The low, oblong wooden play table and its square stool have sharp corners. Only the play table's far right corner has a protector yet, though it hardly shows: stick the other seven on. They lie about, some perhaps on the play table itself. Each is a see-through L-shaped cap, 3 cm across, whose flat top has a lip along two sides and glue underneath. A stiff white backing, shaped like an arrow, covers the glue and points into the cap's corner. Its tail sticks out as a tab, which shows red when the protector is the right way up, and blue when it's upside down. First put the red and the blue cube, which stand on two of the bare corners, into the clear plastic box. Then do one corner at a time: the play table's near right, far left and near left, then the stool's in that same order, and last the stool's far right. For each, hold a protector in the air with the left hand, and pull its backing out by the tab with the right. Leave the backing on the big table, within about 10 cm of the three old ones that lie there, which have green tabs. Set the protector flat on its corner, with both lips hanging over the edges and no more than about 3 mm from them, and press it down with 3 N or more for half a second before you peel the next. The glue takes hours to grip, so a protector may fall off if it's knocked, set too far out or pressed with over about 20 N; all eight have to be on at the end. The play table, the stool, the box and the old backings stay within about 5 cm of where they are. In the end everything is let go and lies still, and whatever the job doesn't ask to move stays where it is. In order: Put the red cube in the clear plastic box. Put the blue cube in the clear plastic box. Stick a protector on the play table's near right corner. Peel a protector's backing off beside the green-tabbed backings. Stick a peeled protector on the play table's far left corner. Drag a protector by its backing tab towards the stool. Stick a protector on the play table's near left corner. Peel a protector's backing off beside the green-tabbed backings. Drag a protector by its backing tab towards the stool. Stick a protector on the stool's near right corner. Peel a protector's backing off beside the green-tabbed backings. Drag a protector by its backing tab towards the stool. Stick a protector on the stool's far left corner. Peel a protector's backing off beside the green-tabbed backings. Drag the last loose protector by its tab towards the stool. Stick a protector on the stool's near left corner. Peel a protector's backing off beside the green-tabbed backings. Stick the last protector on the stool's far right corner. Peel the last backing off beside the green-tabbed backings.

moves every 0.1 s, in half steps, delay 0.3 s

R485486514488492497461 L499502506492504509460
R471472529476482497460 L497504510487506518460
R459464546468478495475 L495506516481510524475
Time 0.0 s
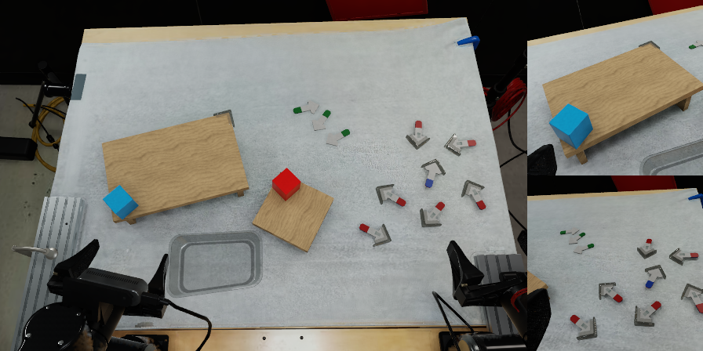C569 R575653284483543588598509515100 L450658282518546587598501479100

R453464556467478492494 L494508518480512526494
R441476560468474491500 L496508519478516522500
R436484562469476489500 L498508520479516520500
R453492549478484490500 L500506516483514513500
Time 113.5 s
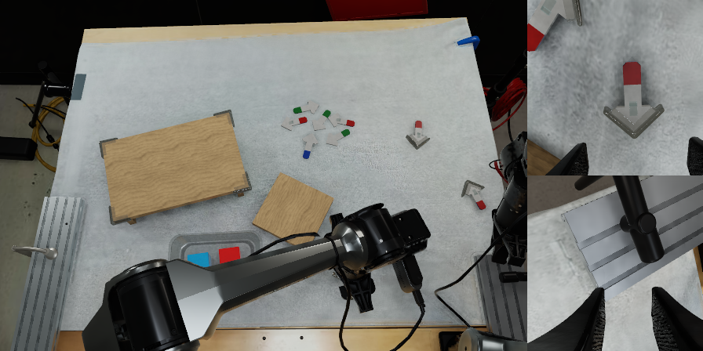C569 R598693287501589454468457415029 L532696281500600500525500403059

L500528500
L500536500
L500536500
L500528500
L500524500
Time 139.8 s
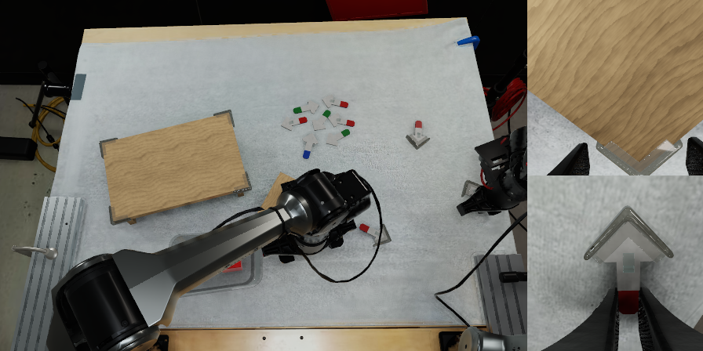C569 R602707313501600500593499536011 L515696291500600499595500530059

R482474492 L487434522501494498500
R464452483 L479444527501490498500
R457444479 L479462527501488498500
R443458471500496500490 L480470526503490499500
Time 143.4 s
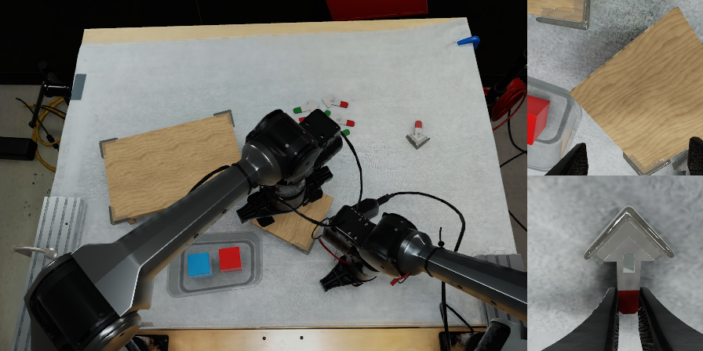C569 R538707282499600500588501548011 L506680304501600499589500547060

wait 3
R499500502500500500519 L500500500
R499500502500500500519
R499498502500500500514
R499494502
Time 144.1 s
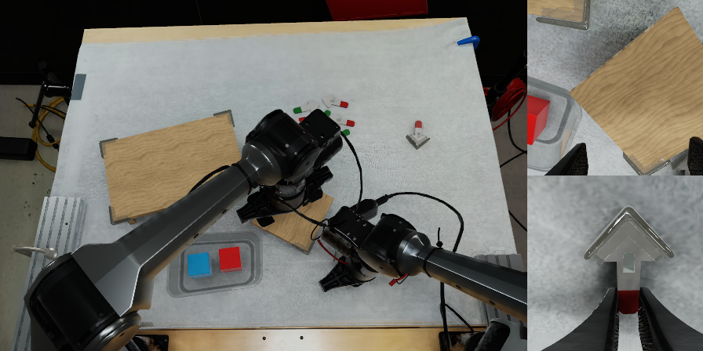C569 R538707282499600500588500548013 L506680304501600499589500547060

R515470509
R529448517503498502500
R541432522
R557442529504496505500
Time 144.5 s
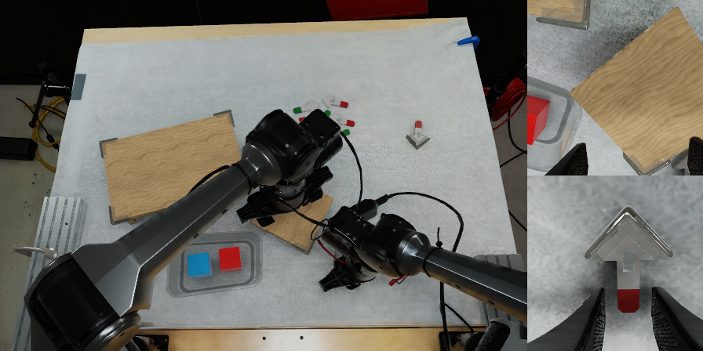C569 R538707282500600500588500548029 L506680304501600499589500547060

R568456534506496506500
R575466538508494507500
R558478523506494506500
R560482519503494506500 L525508489
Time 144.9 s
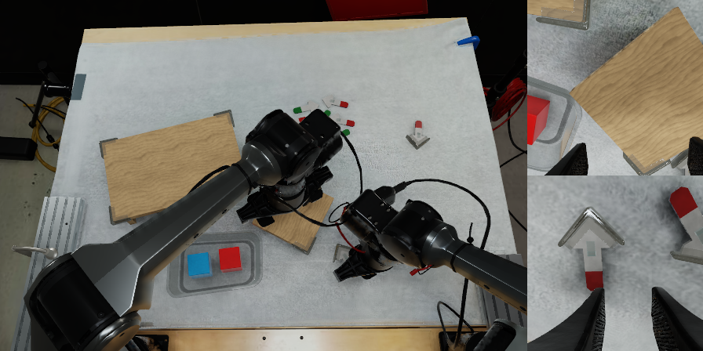C569 R544698286498600503588501548029 L506680304501600499589500547060

R566484523504494509500 L548516477
R574482528504494509500 L569524469
R554484518502492508500 L561524476
R554484518504492509500 L562526478501498498500
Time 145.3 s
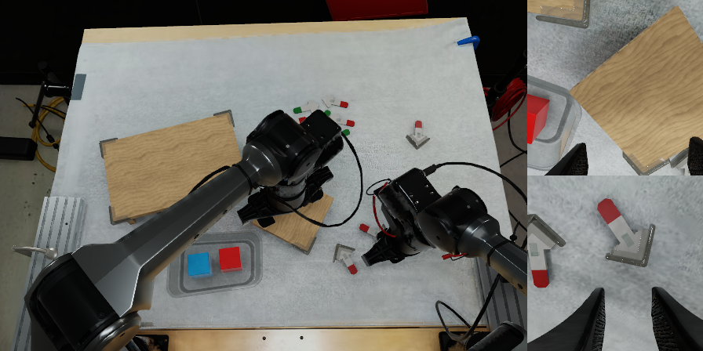C569 R555695293496600508587500548029 L507680303501600499588500547060

R560480524506492510500 L564526478
R568476534507494511500 L575528472
R546478525506494510500 L557524478
R544478524506494510500 L554524479
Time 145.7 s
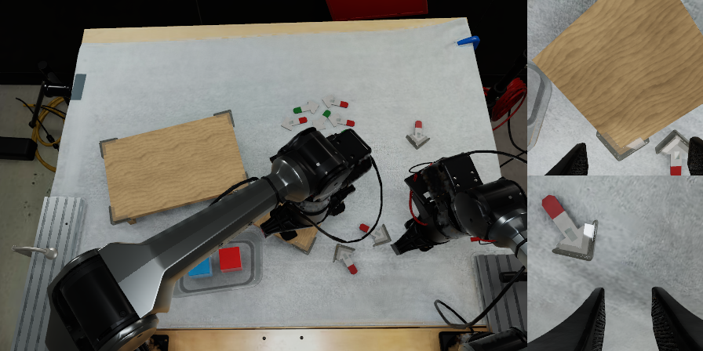C569 R566693297493599510587502550029 L516683299500600499588500547060

R545482522506494510500 L551524481501498498500
R545484522506494510500 L552524479
R537486520504494509500 L545528483
R530488516502494508500 L538528487
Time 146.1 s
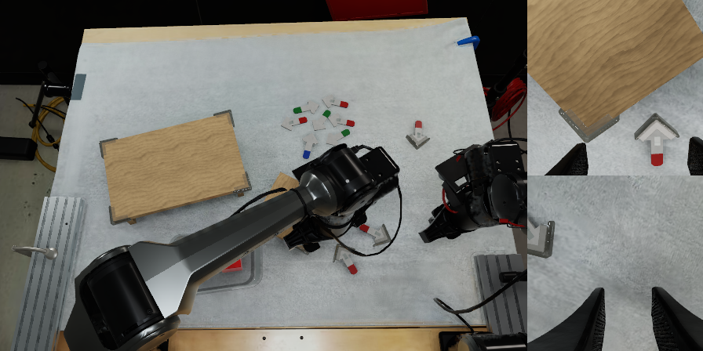C569 R576690302489598514586502551029 L524686295501600500588499548060

R525490513502494508500 L531526491
R520492509502494508500 L526522492
R509494505500496507500 L520516493
R505492503500496507500 L516516496
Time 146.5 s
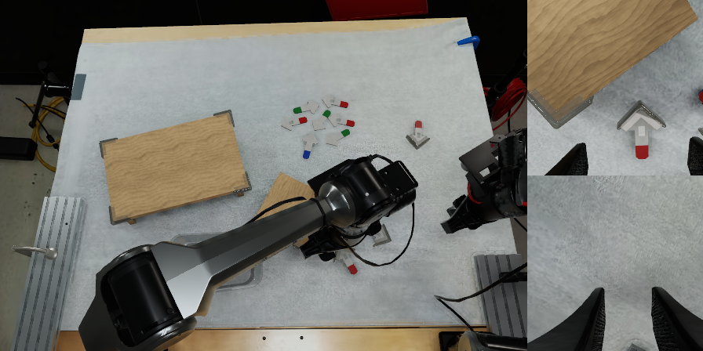C569 R583688306487598516585503552029 L530690293501600500587499549060

R507492504500496507500 L514520496
R509492505500496507500 L514522496
R510492506500498507500 L512526495500500500500
R509494505500498507500 L508526495
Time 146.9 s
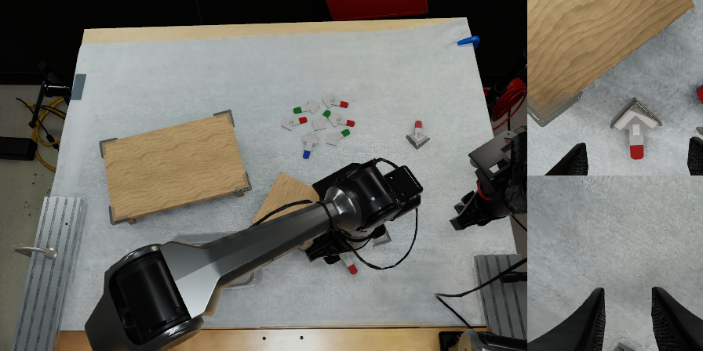C569 R586688308485597517585504553029 L532691292501600500587499549060

R503494502501498505500 L506524494
R499496502501496505500 L504520493
R496496500501498505500 L504516493
R496496500501498505500 L504514493
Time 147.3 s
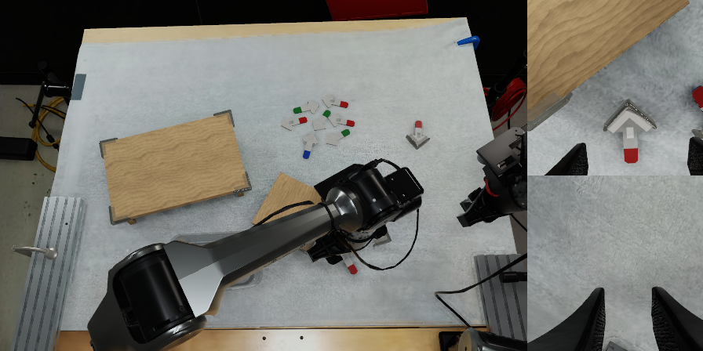C569 R588687309484597517585504553029 L533693292502600501587498549060

R496496500501498505500 L504514493
R496496500501498505500 L503514495
R496496500 L503512495
R498496499 L502508497
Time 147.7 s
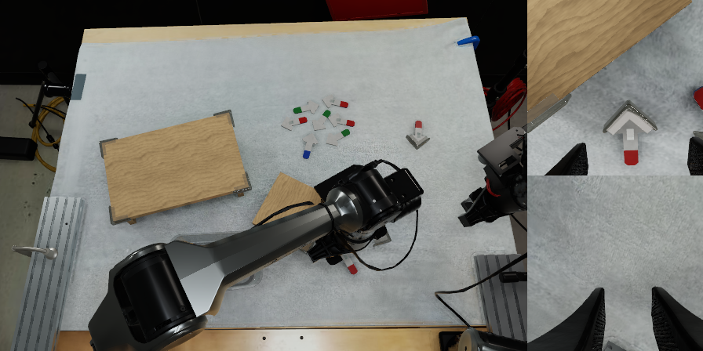C569 R588687309484597517584504554029 L533694292502600501587498549060

hold
hold
hold
hold
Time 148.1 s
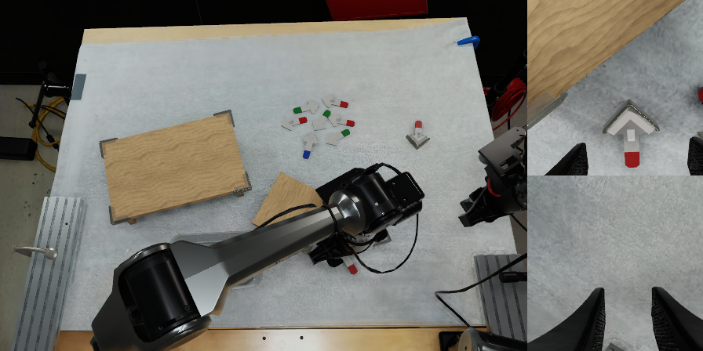C569 R588687309482597518584506554029 L534695292501600500587499549060

L498518503
L496532502
L495540504
L495536504
L496526507
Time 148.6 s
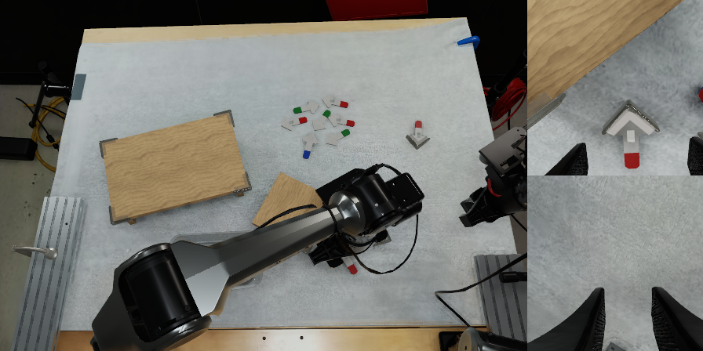C569 R588687309482597517584506554029 L534697291501600500587499549060

L498520508
L498518508
L498518508
L498516508
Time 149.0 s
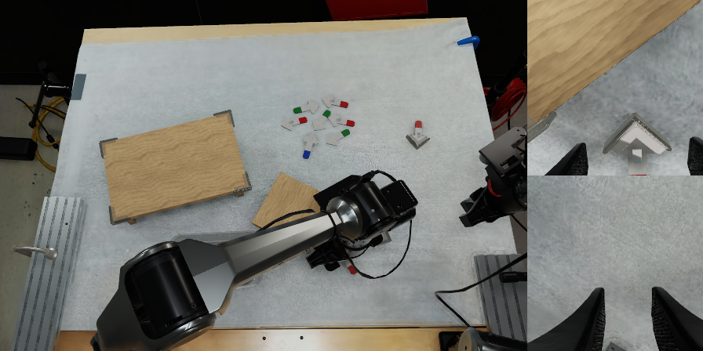C569 R588687309482597517584506554029 L533702291501600500587499549060

L498514508
L498514508
L496510507
L496506507
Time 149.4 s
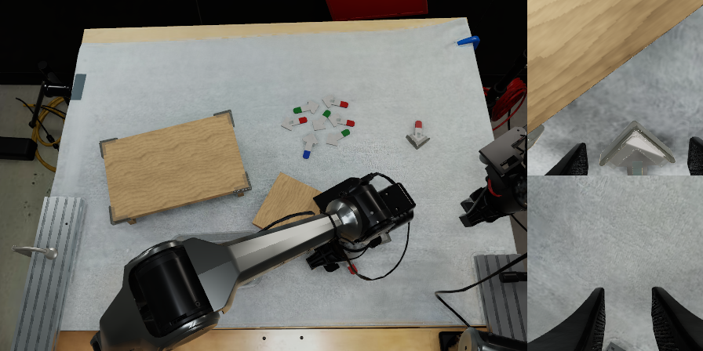C569 R588687309482597517584506554029 L533705291501600500587499549060

L496502507
L498500508
L496500507
L496500507
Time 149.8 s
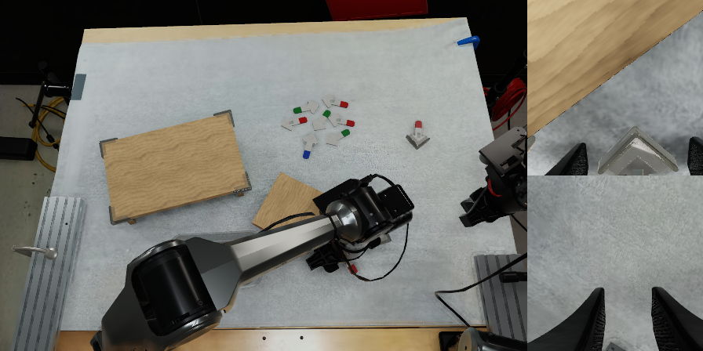C569 R588687309482597517584506554029 L533707291501600500587499549060

L497500505
L498498503
hold
hold
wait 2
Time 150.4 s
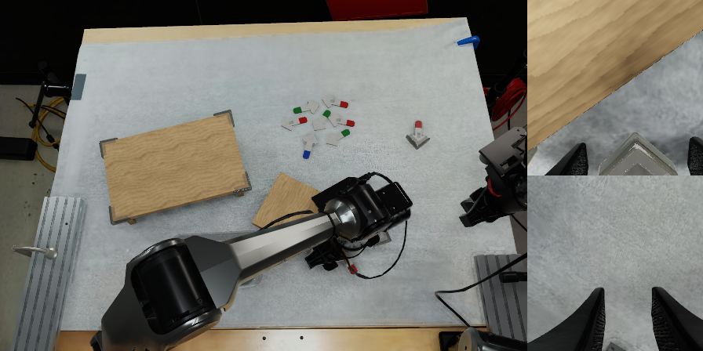C569 R588687309482597517584506554029 L533707292501600500587499549060

L500500500500500500460
L500500500500500500460
L500500500500500500460
L500500500500500500460
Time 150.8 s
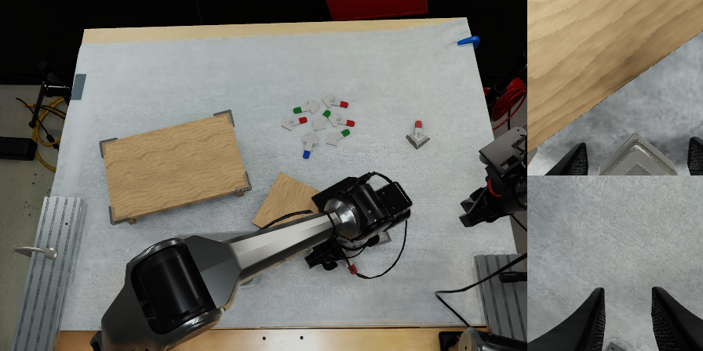C569 R588687309482597517584506554029 L533707292501600500587499549053

L500498500500500500460
L500498500500500500460
R471494494508500502500 L498468503499500497490
R441490490517498503500 L495438509500498496490
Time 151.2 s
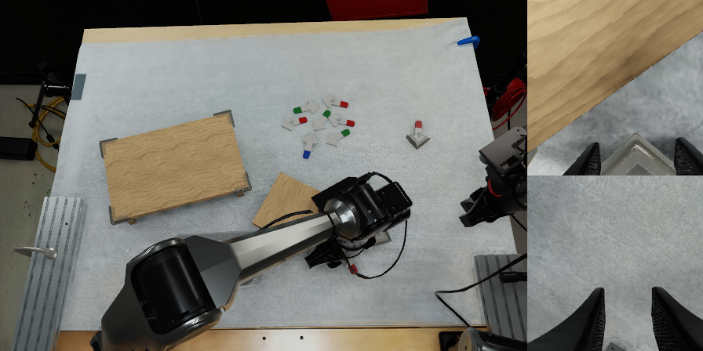C569 R588687309482597518584506554029 L533707292501600500587499549044

R419488484523498504500 L495412513501498494490
R439494489518500506500 L498424511502498492490
R440494492520502505500 L488438528503498488490
R431492492522502506500 L478448545503496483490
R417490488525502505500 L470448559502496480490
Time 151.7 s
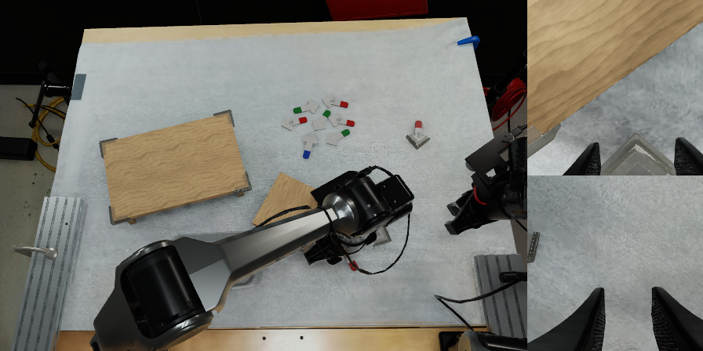C569 R580684307480595525582502557029 L532699293502600501587497549044

R444494492519504504500 L478460545502498485490
R446494493520504502500 L485466537502500485490
R440492492522504502500 L487470534502500485490
R423488489527504502500 L486468540502500480490
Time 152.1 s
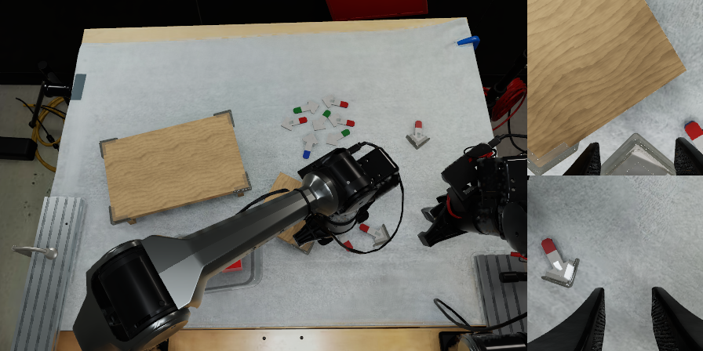C569 R568682305476590536582499558029 L528692301508600504585491552044

R447492495520506502500 L492474530500500484490
R447492495521506503500 L494476526501500487490
R437490493524504503500 L495478525501500487490
R423486489527504505500 L494474526502500485490
